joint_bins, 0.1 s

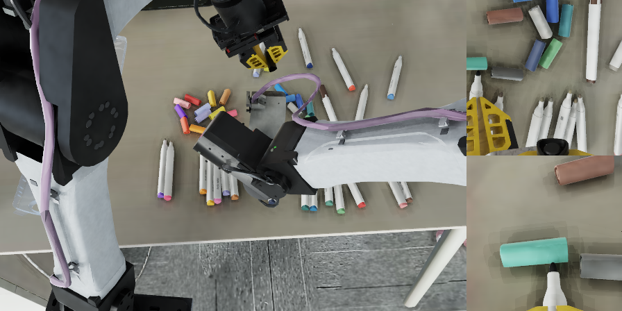R joints 66 134 92 -22 42 55, 307 116 24, 75 3 -66, 2 -100 -2, 3. L joints -21 109 100 -68 18 -38, 362 113 172, 9 -37 -93, 24 -89 38, 10. Camera -79 110 606, 52 8 -85, 8 -100 -4

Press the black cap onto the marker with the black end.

131 126 125 125 129 133 7 128 128 128 128 128 128 0
